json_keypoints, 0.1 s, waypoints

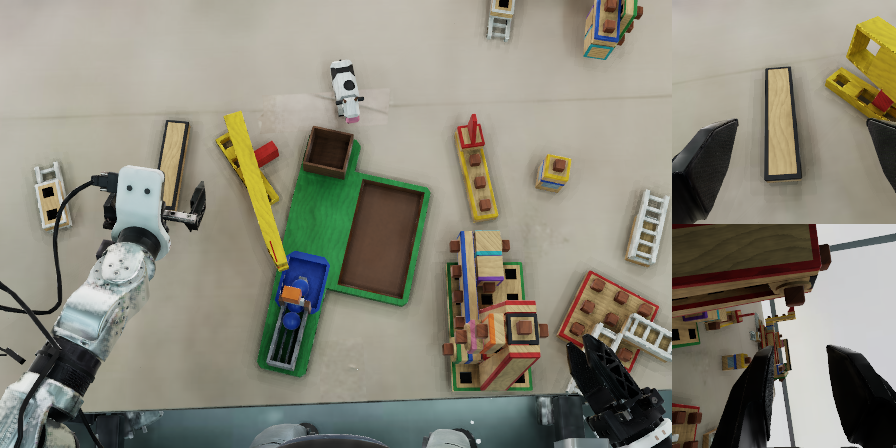R 181 -251 169, 88 47 -1, 9 -15 98, 34. L 411 207 72, 87 -14 -47, -18 -98 -3, 81. Camera 78 5 928, 31 -1 -95, -2 -100 0
{"right": {"points": [75.1, -307.1, 170.2, 178.8, -247.3, 142.0, 183.8, -255.2, 195.1]}, "left": {"points": [306.8, 224.5, 128.9, 402.2, 157.4, 70.8, 420.1, 256.9, 73.5]}}

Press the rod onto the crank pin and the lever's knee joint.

{"right": {"points": [73.3, -305.9, 169.7, 177.5, -246.8, 140.9, 182.4, -255.0, 195.7]}, "left": {"points": [314.0, 232.0, 123.3, 410.1, 166.5, 64.4, 425.4, 267.0, 65.3]}}
